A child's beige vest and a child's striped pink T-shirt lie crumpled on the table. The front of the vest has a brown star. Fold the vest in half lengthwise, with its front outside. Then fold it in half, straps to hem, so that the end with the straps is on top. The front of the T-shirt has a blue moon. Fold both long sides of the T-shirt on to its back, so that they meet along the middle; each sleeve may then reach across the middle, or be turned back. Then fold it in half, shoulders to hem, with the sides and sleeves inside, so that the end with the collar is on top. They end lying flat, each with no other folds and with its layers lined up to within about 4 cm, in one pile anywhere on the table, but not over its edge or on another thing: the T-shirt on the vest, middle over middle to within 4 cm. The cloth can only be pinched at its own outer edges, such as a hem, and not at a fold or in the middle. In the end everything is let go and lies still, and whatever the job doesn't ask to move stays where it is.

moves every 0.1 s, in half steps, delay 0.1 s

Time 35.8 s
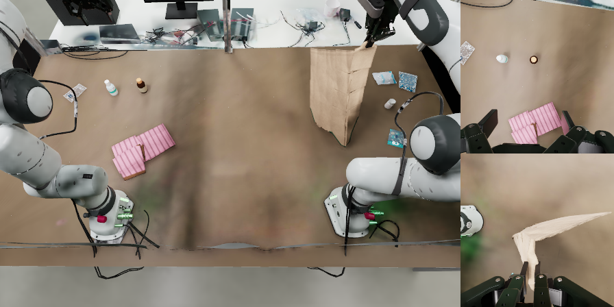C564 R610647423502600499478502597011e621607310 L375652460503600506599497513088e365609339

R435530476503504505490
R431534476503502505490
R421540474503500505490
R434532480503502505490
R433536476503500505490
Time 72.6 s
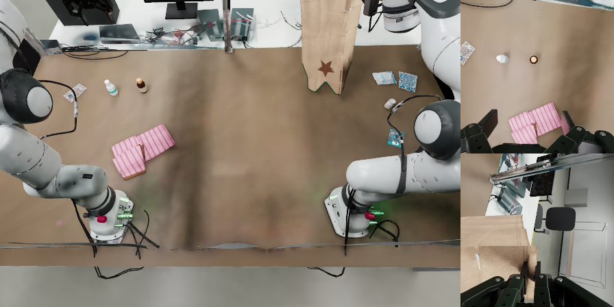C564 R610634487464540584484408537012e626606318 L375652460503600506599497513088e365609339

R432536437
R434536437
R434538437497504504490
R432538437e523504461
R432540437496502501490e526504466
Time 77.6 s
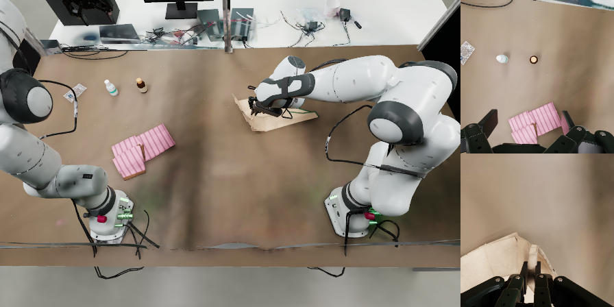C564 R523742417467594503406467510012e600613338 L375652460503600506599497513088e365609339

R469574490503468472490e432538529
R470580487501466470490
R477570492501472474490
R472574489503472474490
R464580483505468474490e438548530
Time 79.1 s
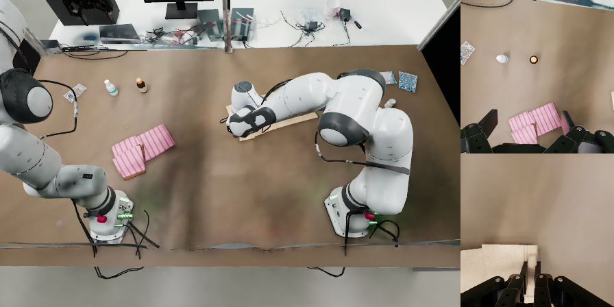C564 R507768406496600499405496470023e577628346 L375652460503600506599497513088e365609339

R505510507503500492508
R501510504503500494500
R500510502
R500508502
R500504502
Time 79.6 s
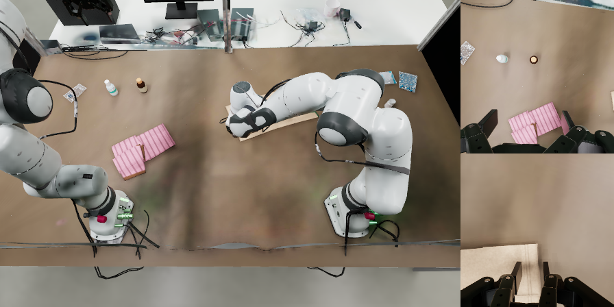C564 R508770406499600500405500470032e577629346 L375652460503600506599497513088e365609339

hold
hold
hold
R504450503500504500512
R508404503500506500512
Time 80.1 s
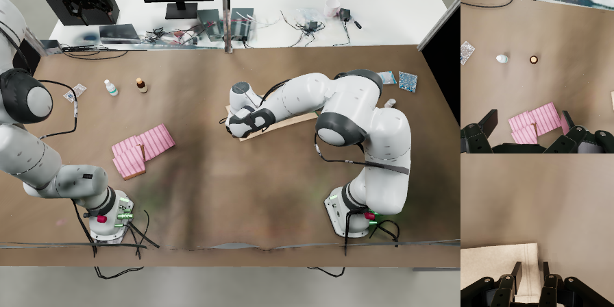C564 R508770407500600501405500470032e577629347 L375652460503600506599497513088e365609339

R521398510500522500511
R536404515500536502500
R550428515500546502500e555454487
R557454512500550502500e548464490
R561470511498552500500
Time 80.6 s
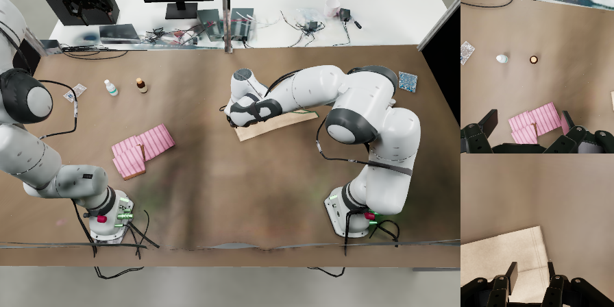C564 R510757413500600501401500488044e582624345 L375652460503600506599497513088e365609339

R561476511498552502500
R559476512498552502500
R557476510498552502500
R555476508497552504500
R554478507497554504500
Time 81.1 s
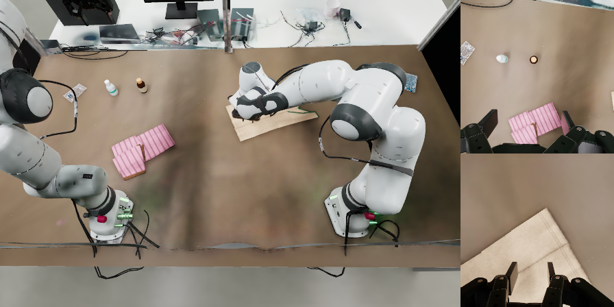C564 R519755419502600502403501522044e585622346 L375652460503600506599497513088e365609339

R552480505497554506500
R550482505497554506500
R548486503497554508500
R546490502497554508500
R544494502496554509500
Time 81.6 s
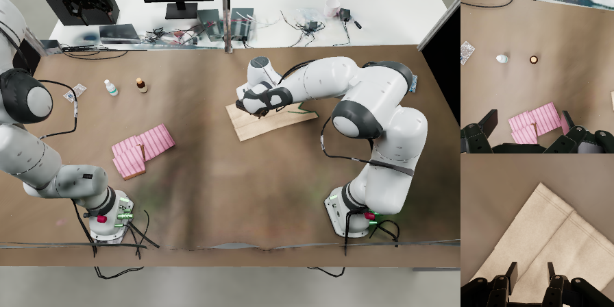C564 R529754427504600503418502557044e587621347 L375652460503600506599497513088e365609339

R542496503496556509500
R542500505496556509500
R539504509498556510500
R537508509498552510500
R531512510500546510500e515494507
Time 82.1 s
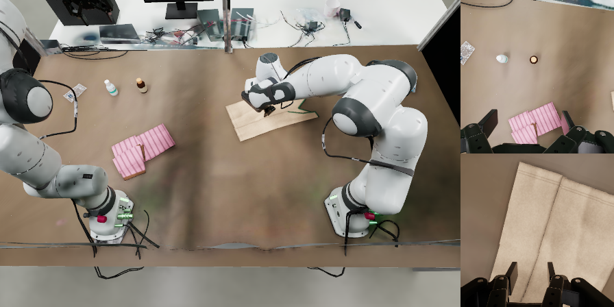C564 R537755430504600501439502579044e588621348 L375652460503600506599497513088e365609339

R525514508501540508500e511496508
R513512504501528508500
R508510501501522508500
R504510501501520508500
R504512503501520508500
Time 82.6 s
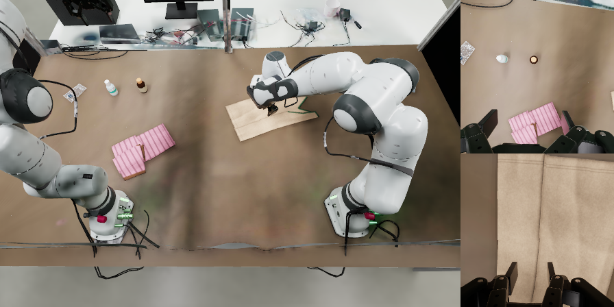C564 R543756433504600500457502590044e589621350 L375652460503600506599497513088e365609339

R505514505503522509500
R507514505503522509500
R507514505503520509500
R504512503501514506500
R500508500501510506500
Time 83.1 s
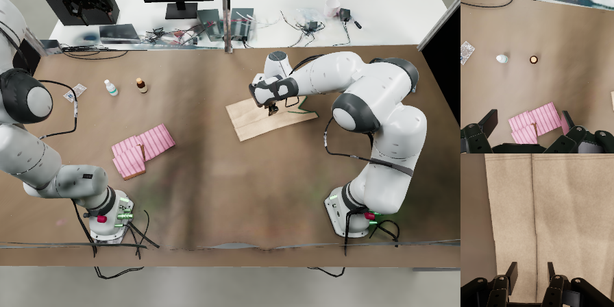C564 R545758435504600500467501594044e589622351 L375652460503600506599497513088e365609339

R496506499501506506500
R494506499503506509500
R494506499503504509500
R496506499503504507500
R498504498
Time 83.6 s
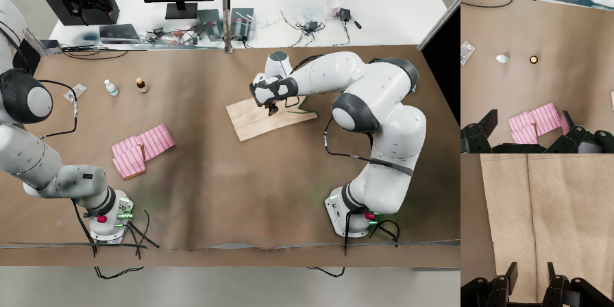C564 R545758435502600500470500595044e589622351 L375652460503600506599497513088e365609339

R498504498
R498502498
hold
hold
hold
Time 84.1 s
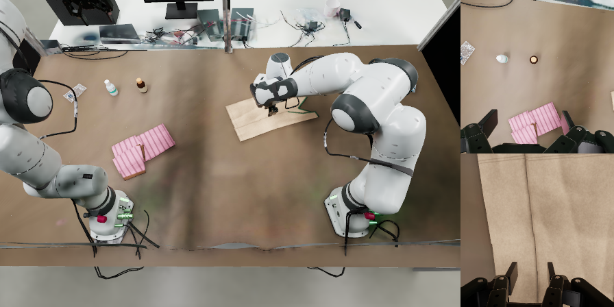C564 R544759435501600501470499595044e589622350 L375652460503600506599497513088e365609339

hold
hold
hold
hold
R501520496508494503500
R503542492517488507500
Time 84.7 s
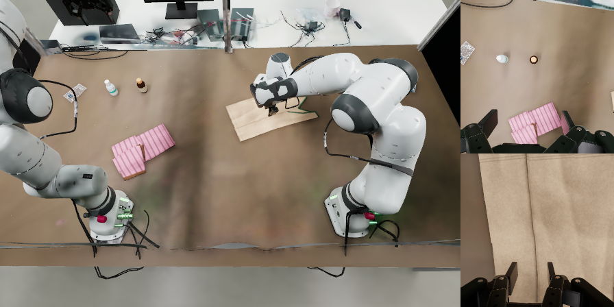C564 R545759435500600502469498595044e588622350 L375652460503600506599497513088e365609339

R504556489515490507500
R505564485509494504500
R502552490
R496540499
R495528503
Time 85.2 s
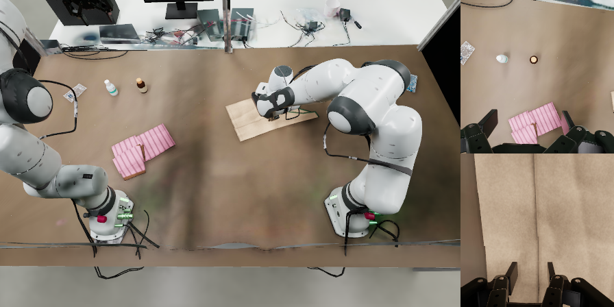C564 R546768433498600509465491593044e586624351 L375652460503600506599497513088e365609339

R495520505
R493514505
R491512505
R491508505
R491508505
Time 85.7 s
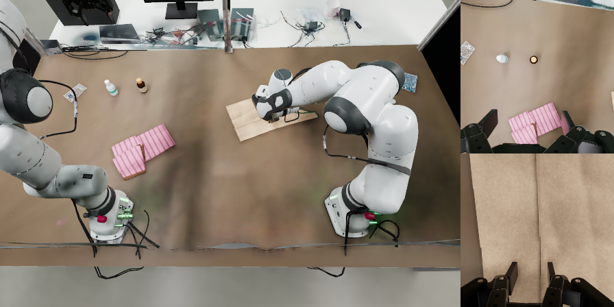C564 R546771433498600509465491593044e585625352 L375652460503600506599497513088e365609339

R491508505498500502460
R491508505498500502460
R491506506500500500460
R493506503500500500474e501504508
R494506501500500500489
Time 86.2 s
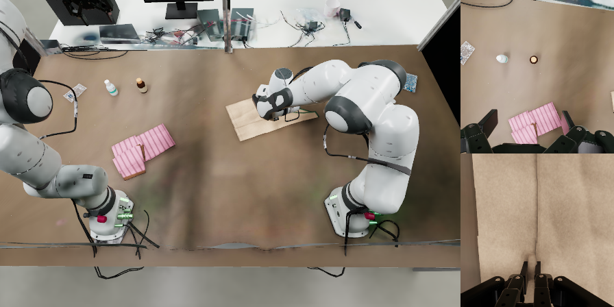C564 R546771433498600509465491593012e585625352 L375652460503600506599497513088e365609339

R494502501500500500489
R494500501500500500489
R494500501
R494500501
R494500501
R496500501
R499464496
